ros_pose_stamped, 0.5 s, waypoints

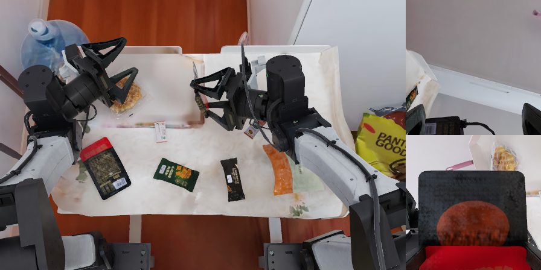R 318 10 168, 31 89 -32, -30 -23 -93, 70. L 388 164 194, 72 -68 -12, 25 10 96, 81. Camera 1 1 864, 32 1 -95, 0 -100 -1
right_pose: {position: {x: 0.3182, y: 0.0098, z: 0.1680}, orientation: {x: -0.784, y: 0.218, z: -0.038, w: 0.580}}
right_gripper: {position: 0.0698}
left_pose: {position: {x: 0.3884, y: 0.1638, z: 0.1941}, orientation: {x: 0.644, y: 0.380, z: 0.185, w: 0.638}}
left_gripper: {position: 0.0809}

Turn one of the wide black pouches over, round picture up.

right_pose: {position: {x: 0.3385, y: 0.0125, z: 0.1519}, orientation: {x: -0.870, y: 0.127, z: -0.111, w: 0.464}}
right_gripper: {position: 0.0643}
left_pose: {position: {x: 0.3962, y: 0.2027, z: 0.1957}, orientation: {x: 0.616, y: 0.423, z: 0.224, w: 0.625}}
left_gripper: {position: 0.0745}
